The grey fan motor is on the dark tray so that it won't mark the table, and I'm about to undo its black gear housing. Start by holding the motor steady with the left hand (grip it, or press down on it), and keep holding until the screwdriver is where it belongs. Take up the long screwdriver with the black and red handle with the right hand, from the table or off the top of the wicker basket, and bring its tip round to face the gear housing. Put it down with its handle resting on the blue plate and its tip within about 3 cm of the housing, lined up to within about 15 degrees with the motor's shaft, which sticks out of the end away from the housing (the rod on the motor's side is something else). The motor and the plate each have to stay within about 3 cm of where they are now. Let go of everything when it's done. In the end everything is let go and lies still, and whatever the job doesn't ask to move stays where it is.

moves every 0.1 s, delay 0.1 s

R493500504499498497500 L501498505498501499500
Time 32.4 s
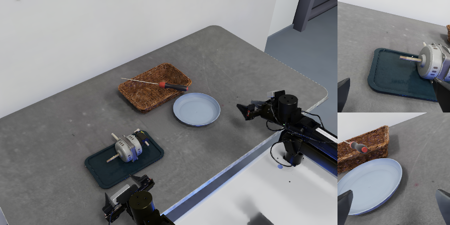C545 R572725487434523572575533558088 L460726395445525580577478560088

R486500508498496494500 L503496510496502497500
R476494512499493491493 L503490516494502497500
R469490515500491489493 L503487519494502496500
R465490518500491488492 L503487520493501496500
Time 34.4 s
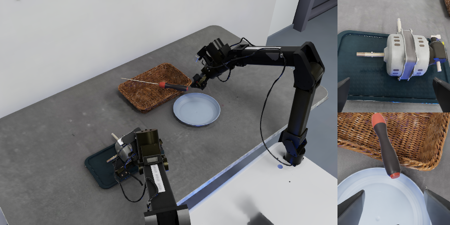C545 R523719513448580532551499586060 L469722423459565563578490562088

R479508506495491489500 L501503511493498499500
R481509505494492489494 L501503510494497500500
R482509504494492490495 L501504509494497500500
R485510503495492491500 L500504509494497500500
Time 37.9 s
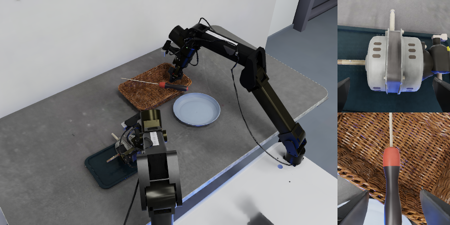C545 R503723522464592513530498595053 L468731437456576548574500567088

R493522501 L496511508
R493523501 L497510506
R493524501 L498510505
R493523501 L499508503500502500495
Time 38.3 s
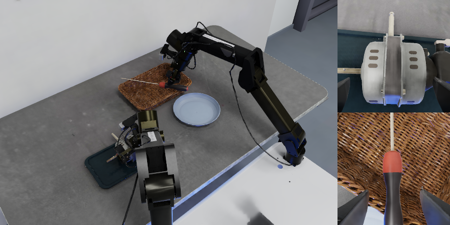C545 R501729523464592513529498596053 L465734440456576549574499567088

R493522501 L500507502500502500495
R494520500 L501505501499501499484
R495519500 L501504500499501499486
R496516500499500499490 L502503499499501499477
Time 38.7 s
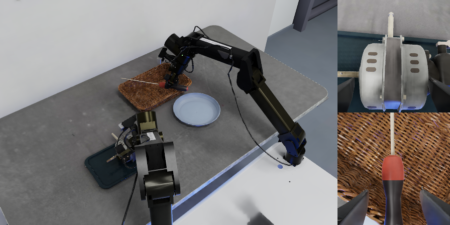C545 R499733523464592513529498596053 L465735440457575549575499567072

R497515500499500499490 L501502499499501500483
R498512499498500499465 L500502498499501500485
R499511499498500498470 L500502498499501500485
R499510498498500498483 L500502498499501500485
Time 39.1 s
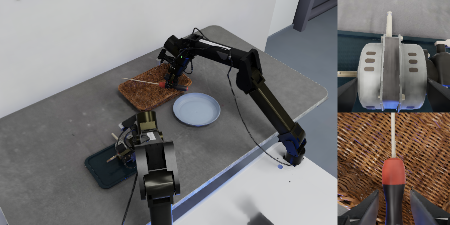C545 R498734524464592513529498596029 L465735441457575550575499566071

R500510498499500498486 L500502499
R500510498499500498486 L500502498
R500510498498500498486 L500502499
R500510498 L501502499
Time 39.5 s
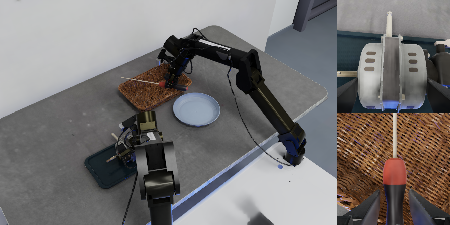C545 R498734524464592513529498596029 L465735441457575550575499566071

R500510498 L500502498
R502507496 L500502498
R504503495 L500502499
R508496492 L500502499
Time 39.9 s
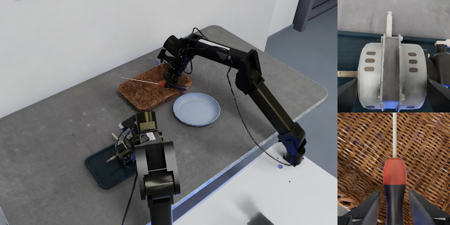C545 R499734523464593512529498596029 L465735441457575550575499566071

R510491491 L500502499
R508490493 L501502498
R505493495 L500502498
R505497495 L500502499
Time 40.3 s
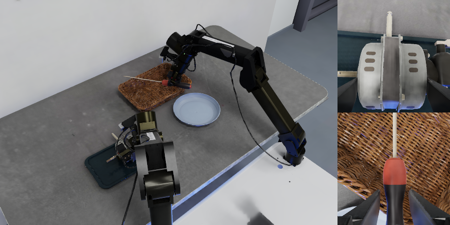C545 R502728521464593512529499596029 L465735441457575550575499566071

R505498495 L500502499
R504497496 L500502499
R503498497 L501502499
R503499497 L501502499
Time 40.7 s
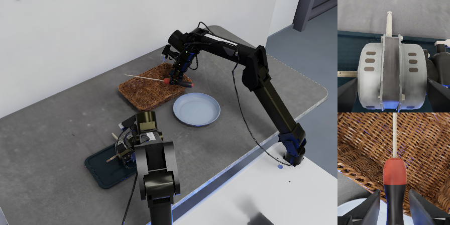C545 R504726520465593512529499596029 L465735441457575550575499566071

R503499496 L500502498
R502500497 L500501499
R501502498 L500501499
R500504499 L501502499
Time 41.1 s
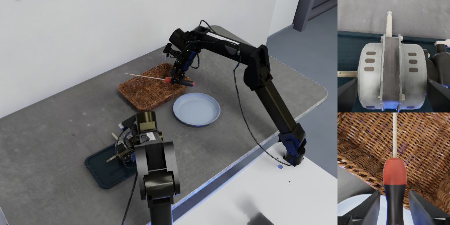C545 R505724519465593512529499596029 L465735441457575550575499566071

R500505499 L500502499
R499505499 L500501499
R499504500 L501501499
R499504500 L501502498
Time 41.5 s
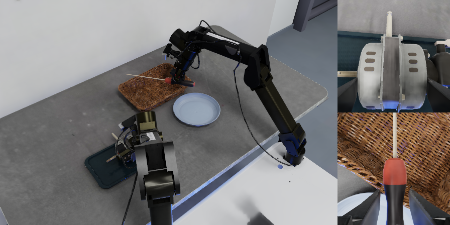C545 R505724519465593512529499596029 L465735441457575550575499566071

R499504500 L500502499
R499504500 L500501499
R499504500 L501501499
R499504500 L501502499
R499504500 L500502499
R499504500 L500501499
R499504500
R499504500 L501502499
R499505500 L500502499
R499505499 L500501499
R499505499
R503506495500497500490
R508506490500494500490 L500500500
R508503489500489502490
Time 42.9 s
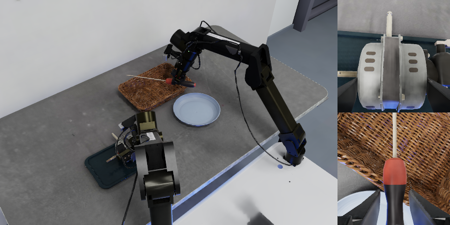C545 R507726517466593511527499596029 L465735441457575550575499566071

R506500490501485504490
R508502488500482504490
R510504486500479504490
R510505485500478504490
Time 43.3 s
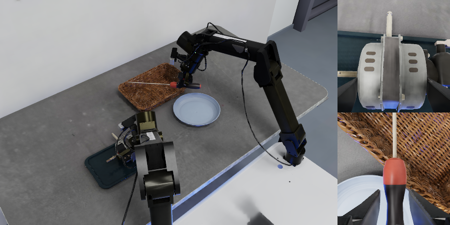C545 R512726512461592503507499600029 L465735441457576550575499566071

R510506486500478504490
R510507485500478504490
R511508485499478504490
R511510485499477504490
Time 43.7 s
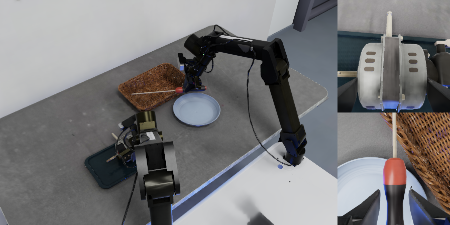C545 R517728507459591493481499598029 L465735441457576550575499566071

R510511485498477504490
R509513484498478504490
R509515483497478504490
R508517483497478503490
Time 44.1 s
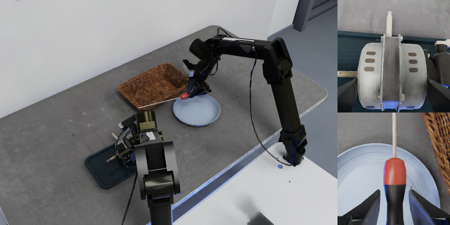C545 R521732503459589482456498590029 L465735441457576550575499566071

R507519484496477503490
R504524483496481503490
R503526483496486502490
R499523487497492502490
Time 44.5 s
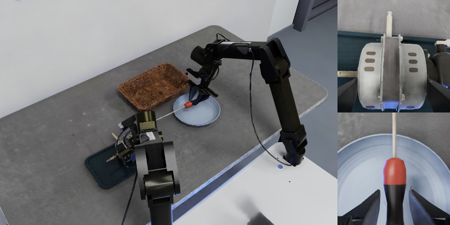C545 R524740499462588471437498578029 L465735441457576550575499566071

R496519489497496502490
R495515491497498502490
R495512492497499501490
R496509493497499501490
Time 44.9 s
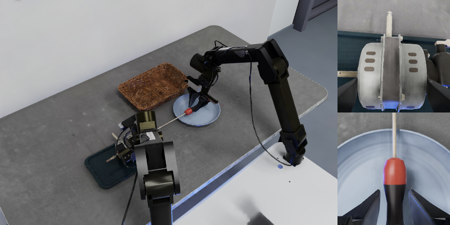C545 R523745497462588471435497576029 L465735441457576550575499566071

R497508493497499500490
R498507494497500500490
R499506494497500499490
R500505494497500499514
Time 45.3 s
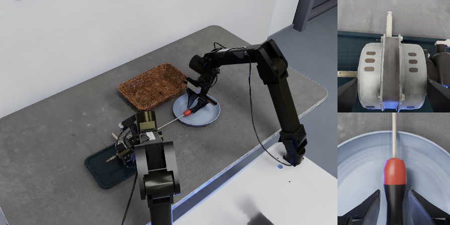C545 R522746497461587470434496575029 L465735441457576550575499566071

R501505494497500499508
R501505494497500499517
R501503495497500499511
R502498496497500499509
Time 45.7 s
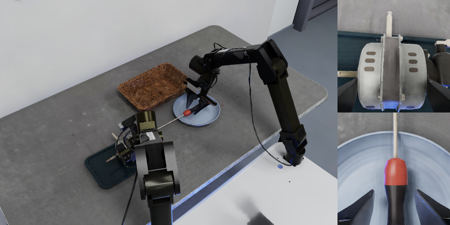C545 R522746497461587470434496575048 L465735441457576550575499566071

R503493497497500499500
R507483498497500499500
R509478499497500499500
R509478498497499499500
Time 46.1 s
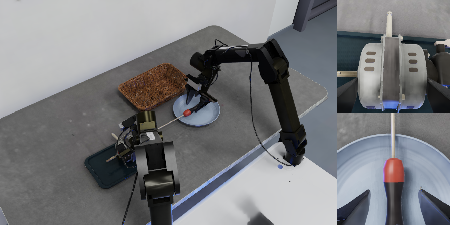C545 R523740498460587471435496576051 L465735441457576550575499566071

R506489496497499498500
R506493494496499498500
R506493495497500499500
R506492496497500499500
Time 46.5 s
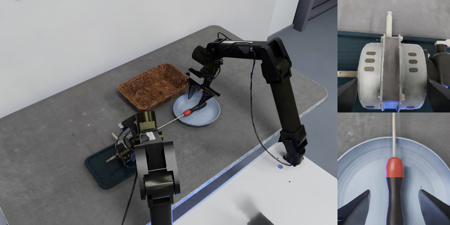C545 R525735498461587470435497576051 L465735441457576550575499566071

R505492497
R505495496497499499500
R504495496497499499500
R504495496497500499500
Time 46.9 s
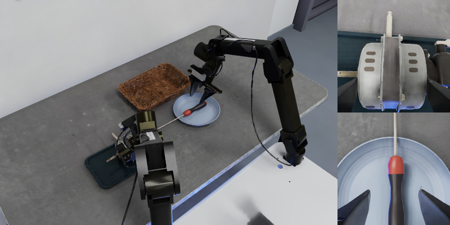C545 R526732499461587470435496576051 L465735441457576550575499566071

R504495496497500499500
R503497496497500499500
R502500495497500499500
R502502495497500499500
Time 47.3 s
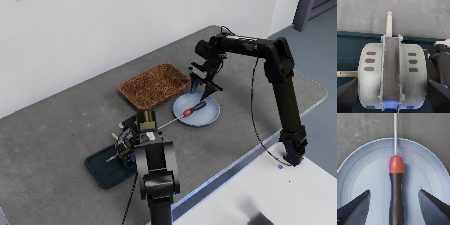C545 R527730499461587471435496576051 L465735441457576550575499566071

R501502495497499499500
R501503496497499499500
R501503496497500499500
R501504495497500499500
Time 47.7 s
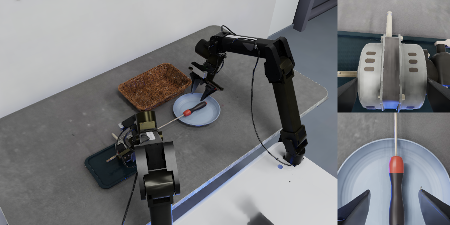C545 R527729499461587471435496576051 L465735441457576550575499566071

R501504495497500499500
R501503496
R501503496
R501503496
R501503496
R501503496
R500503496
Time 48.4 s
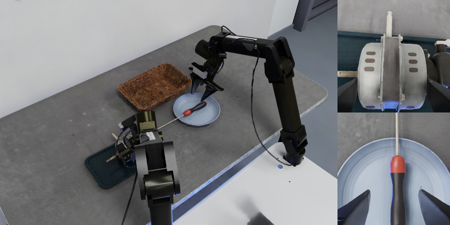C545 R527730498461587470435497576051 L465735441457576550575499566071

R500502497
R500502497
R500502497
R500502497
R500502497
R500502497
R500501498
hold
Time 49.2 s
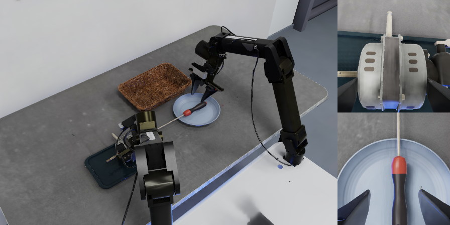C545 R527730498462587469435498576051 L465735441457576550575499566071

hold
hold
hold
L500500500501500500514
L500499500501499500507
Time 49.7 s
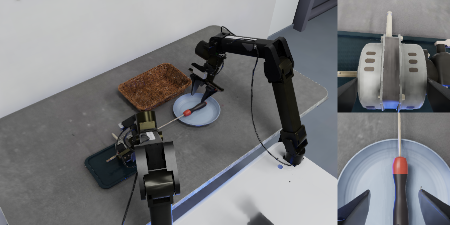C545 R527730498462587468435499576051 L465735440457576549576500565073

L500498501501499499515
L502497503503500498509
L504489503504500498506
L505483502504500498500
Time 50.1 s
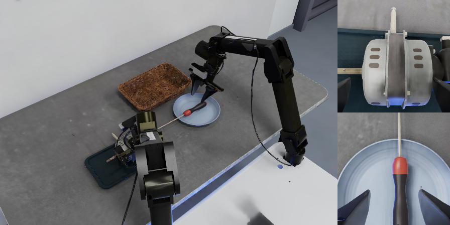C545 R527730498462587468435499576051 L465735439456576547575503566087

L509470498504500498500
L512459494504499498500
L513453492504499498500
L513455490503499497500
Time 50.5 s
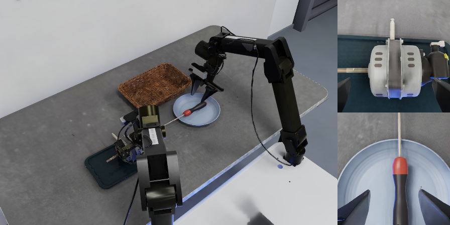C545 R527730498462587468435499576051 L468721436456575549576503565087

L509474495502499497500
L505490500502499497500
L503499503502499497500
L503497505504499497500
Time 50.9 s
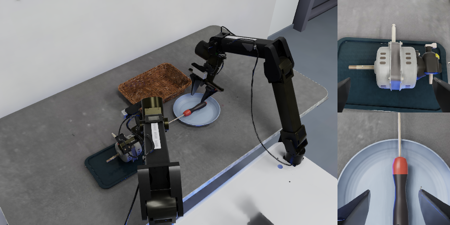C545 R527730498462587468435499576051 L470716433456576547576504565087

L503496506504499497500
L503496506504499497500
L503496506505499497500
L503496506505499497500
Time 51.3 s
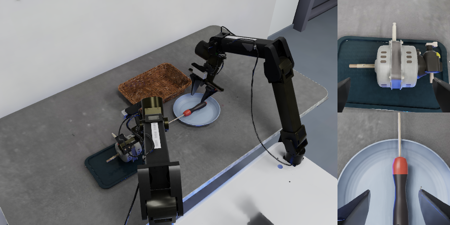C545 R527730498462587468435499576051 L470715433456577547576504565087

L503496506505500498500
L503496506504500498500
L503497506504500497500
L502497506504499497500
L502497506504499497500
L503497506504500498500
L503496506505500498500
L502496506505499497500
L502497506504499497500
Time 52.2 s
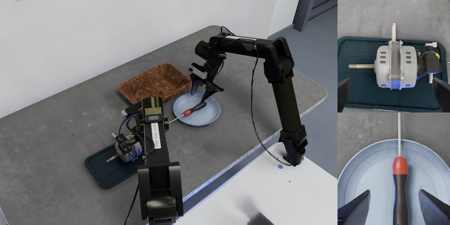C545 R527730498462587468435499576051 L470715433456576547576503565087

L502497505504500497500
L502497505504500497500
L503496506504500497500
L504497506504500497500
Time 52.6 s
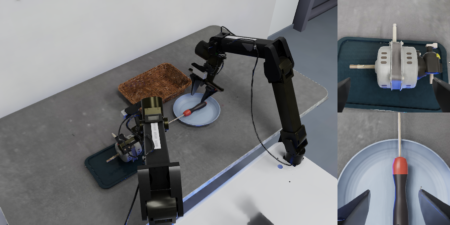C545 R527730498462587468435499576051 L469715433456576547575503566087

L504497506504500497500
L504497506504500497500
L503497506504500497500
L503497506504500497500
L503497506504500498500
L503497505504499498500
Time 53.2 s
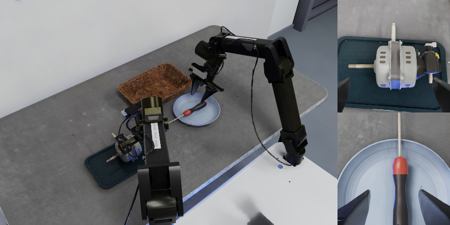C545 R527730498462587468435499576051 L470715433456576547576503565087

L502497505504499498500
L501497504503499498500
L501497504503500498500
L501497504503500498500
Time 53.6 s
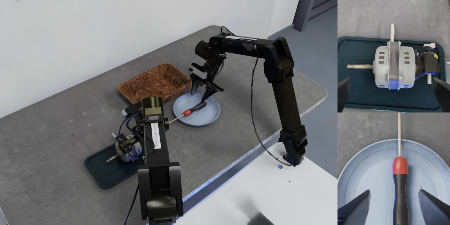C545 R527730498462587468435499576051 L470715434456576548575502566087

L501497504503500498500
L502497504503499498500
L502497504503499498500
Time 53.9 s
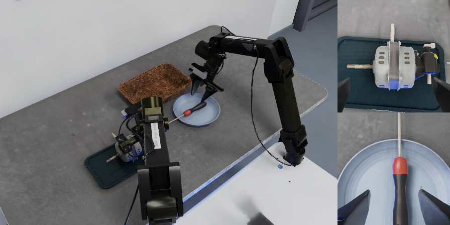C545 R527730498462587468435499576051 L470715434457576548575502566087

done
